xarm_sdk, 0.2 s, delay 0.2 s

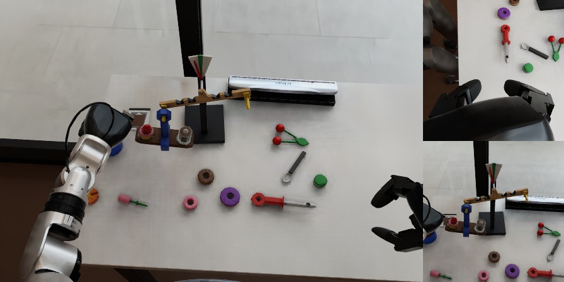R 197 -272 127, 16 55 -82, 98 -15 9, 33, tips -14 57 126, -14 99 124, -48 37 56. L 399 225 28, 14 22 -96, 86 -51 0, 51, tips 26 55 123, 29 116 129, 51 42 48. Camera 0 -6 709, 50 1 -86, 1 -100 -1
right.set_servo_cartesian([196.7, -271.8, 126.6, 173.5, -34.4, 85.0])
right.set_gripper_position(296)
right.move_thumb(-13.6, 57.3, 126.0)
right.move_index(-14.4, 98.6, 123.5)
right.move_middle(-48.0, 36.6, 56.1)
left.set_servo_cartesian([399.0, 225.0, 28.4, 179.8, -15.2, 59.5])
left.set_gripper_position(452)
left.move_thumb(26.3, 55.1, 122.9)
left.move_index(28.8, 115.8, 129.1)
left.move_middle(50.9, 42.4, 47.6)

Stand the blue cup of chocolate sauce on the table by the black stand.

right.set_servo_cartesian([196.8, -272.1, 126.5, 173.6, -34.4, 84.9])
right.set_gripper_position(268)
right.move_thumb(-13.6, 57.2, 126.0)
right.move_index(-14.3, 98.2, 123.5)
left.set_servo_cartesian([373.9, 215.2, 74.1, 179.4, -14.1, 55.9])
left.set_gripper_position(33)
left.move_middle(50.8, 42.4, 47.5)
